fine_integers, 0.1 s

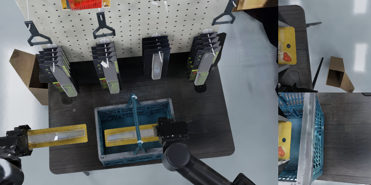R 448 -63 142, 22 5 -97, -98 -2 -22, 64. L 452 423 202, 29 -4 -96, 96 2 29, 64. Camera 137 57 1412, 35 -4 -94, -10 -99 0
44751,-6261,14170,-21120,20527,-1765,6382,45221,42296,20229,20324,20599,2609,6385

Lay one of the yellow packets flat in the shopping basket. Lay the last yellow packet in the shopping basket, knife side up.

44789,-6015,10546,-21371,20879,-1812,5372,45222,42244,20208,20333,20591,2609,5276
